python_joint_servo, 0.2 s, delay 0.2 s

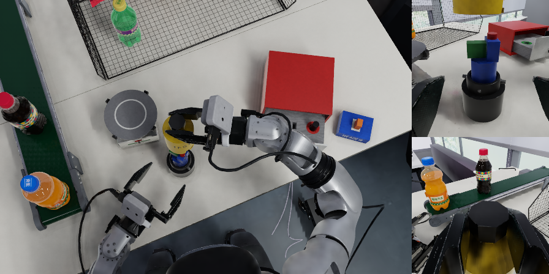R joints -49 -44 16 -16 61 37 26, 321 1 235, 39 91 -11, 92 -40 -1, 29. L joints 0 42 -27 -14 -31 -14 -15, 260 44 86, 66 -75 -2, -75 -66 0, 81. Camera 78 4 941, 28 -7 -96, -25 -97 0
right.servo_j([-0.858, -0.771, 0.286, -0.285, 1.060, 0.652, 0.461])
right.gripper.move(0.029)
left.servo_j([-0.007, 0.741, -0.468, -0.245, -0.545, -0.243, -0.269])
left.gripper.move(0.081)

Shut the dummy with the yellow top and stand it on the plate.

right.servo_j([-0.816, -0.778, 0.286, -0.329, 1.054, 0.629, 0.489])
right.gripper.move(0.000)
left.gripper.move(0.082)
